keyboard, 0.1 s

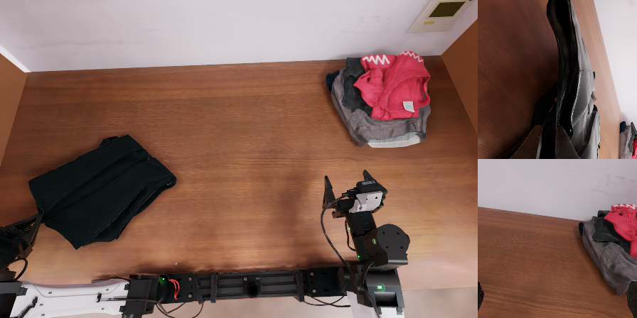R 264 618 184, -11 13 99, 99 -12 12, 91. L -541 701 95, 24 45 86, 40 -85 33, 9. Camera 797, 0 94 35, 100 0 0

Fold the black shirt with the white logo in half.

L> a1 f4 s1 x9
